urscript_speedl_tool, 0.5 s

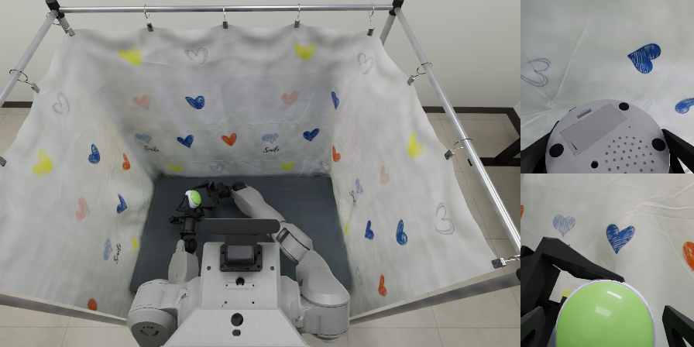R -269 1198 592, -85 -35 -39, -31 -25 92, 89. L -295 1213 585, 2 -14 99, -43 -90 -12, 85. Camera 1385, 1 86 52, 100 -2 0

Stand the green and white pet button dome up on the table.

speedl(in_tool([0.001, -0.004, -0.003, 0.00, 0.00, 0.00]), a=5) # right
rq_move(1) # right
speedl(in_tool([0.000, 0.000, 0.000, 0.00, 0.00, 0.00]), a=5) # left
rq_move(128) # left
